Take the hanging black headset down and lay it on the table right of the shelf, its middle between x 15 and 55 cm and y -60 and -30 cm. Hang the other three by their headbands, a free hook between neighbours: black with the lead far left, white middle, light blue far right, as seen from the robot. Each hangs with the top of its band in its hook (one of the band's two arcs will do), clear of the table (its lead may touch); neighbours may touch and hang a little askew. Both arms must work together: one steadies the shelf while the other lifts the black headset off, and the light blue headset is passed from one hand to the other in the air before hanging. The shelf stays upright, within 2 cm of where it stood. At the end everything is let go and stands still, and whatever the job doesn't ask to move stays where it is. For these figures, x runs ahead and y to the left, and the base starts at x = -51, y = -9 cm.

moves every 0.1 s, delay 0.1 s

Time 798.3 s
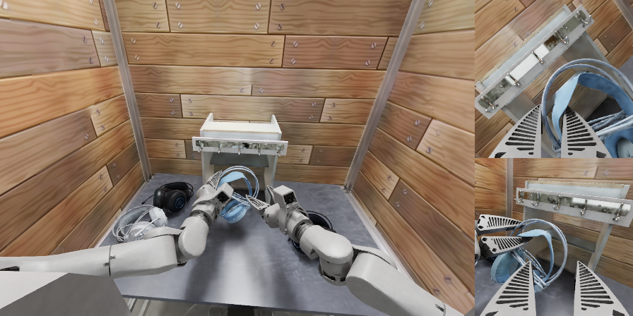C529 R522615391463523590590483541079e600592242 L490609409521505598570569481038e402569289 E500527

R502498501 L500501498e500504495
R502498501 L501500498e500504495
R502498501 L501502497
R502499501 L501501498
R501499501
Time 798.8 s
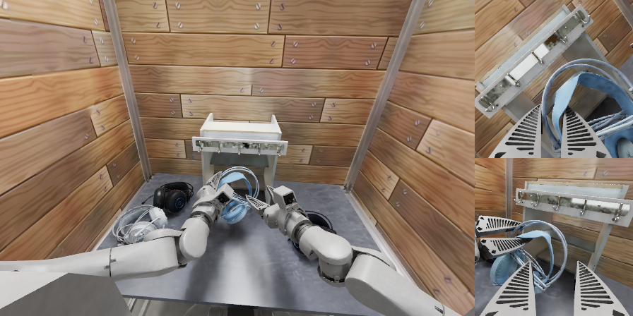C529 R522614391464523590590483540079e600592242 L490610408520505598570569482038e402570289 E500527

hold
hold
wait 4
R499499502502500499500
R499499505503501498500
R498497511507503496500
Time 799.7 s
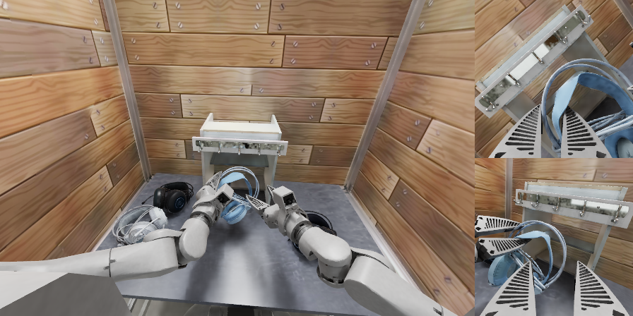C529 R522614391465522591590481540079e599593242 L490610408520505598570569482038e402570288 E500527

R497494516510504494500
R494496523508503495500
R493496526505502497500
R494496524504502499500
R495496520
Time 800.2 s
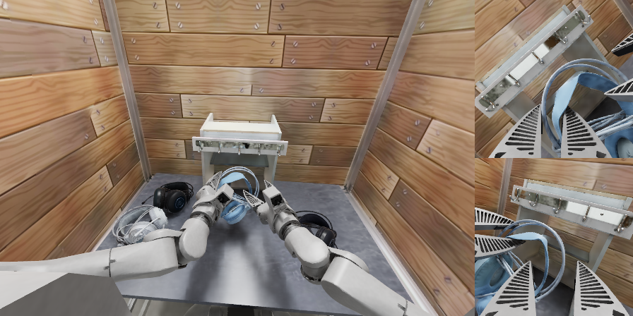C529 R520614400471514595590470532079e593596247 L490610408520505598570569482038e402570288 E500527

R496498516
R496498513
R495499509
R496498508
R496499507
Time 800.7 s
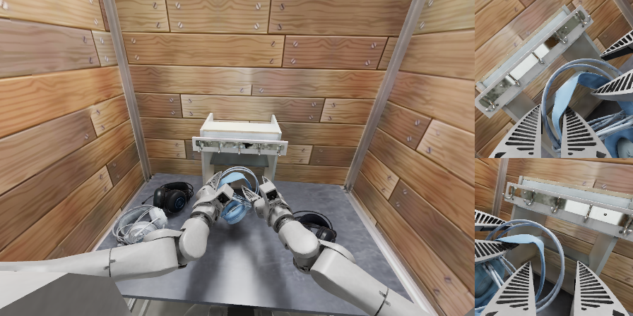C529 R519614406472512595590469531079e589598252 L490610408520505598570569482038e402570288 E500527

R496499507
R496499507
R496499507
R496499505
R497498502500499500460
